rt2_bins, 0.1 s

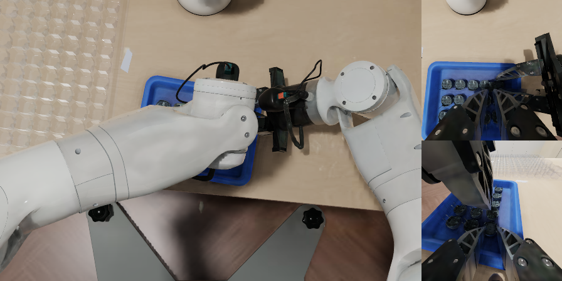R 496 -37 17, -5 76 -65, 100 7 0, 25. L 487 -9 61, 26 -5 -97, -10 -99 2, 8. Camera 296 19 869, 18 -1 -98, 5 -100 2

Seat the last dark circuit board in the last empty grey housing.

0 128 128 128 128 128 128 191 128 126 127 128 128 128 244
